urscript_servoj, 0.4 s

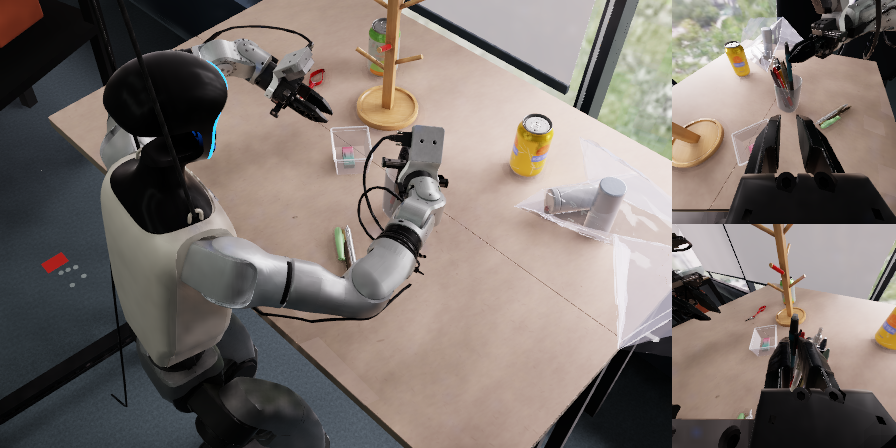R joints -70 -43 48 28 68 17 31, 416 -12 156, 51 83 -24, 82 -55 -16, 9. L joints -52 75 -36 4 -62 24 -44, 345 132 167, 46 -78 -42, -86 -51 0, 17. Camera -222 -687 1069, 37 52 -77, 81 -58 0
servoj([-1.2140, -0.7455, 0.8328, 0.4945, 1.1896, 0.2942, 0.5326]) # right
rq_move(228) # right
servoj([-0.9140, 1.3043, -0.6213, 0.0751, -1.0870, 0.4118, -0.7627]) # left
rq_move(202) # left

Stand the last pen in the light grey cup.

servoj([-1.1722, -0.6932, 0.8632, 0.5625, 1.1369, 0.2119, 0.5587]) # right
rq_move(185) # right
servoj([-1.1215, 1.2145, -0.7855, -0.1317, -0.9031, 0.6336, -0.7382]) # left
rq_move(219) # left
